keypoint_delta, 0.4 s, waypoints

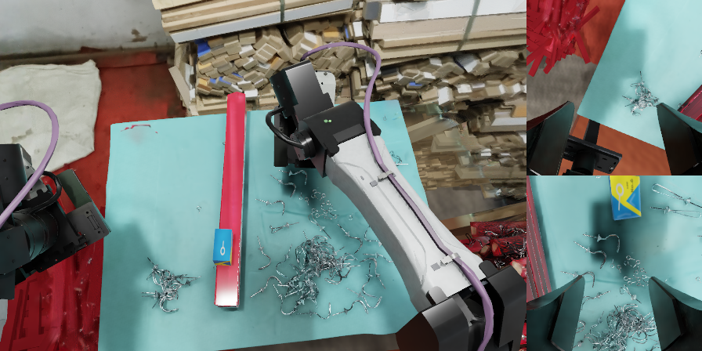R 78 626 300, 6 87 49, 100 -4 -4, 67. L -292 549 124, -25 89 39, 85 1 52, 87. Camera 764, -1 92 38, 100 1 0

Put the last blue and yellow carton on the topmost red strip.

R535546580467485507478496528 L500500500504500502496499497
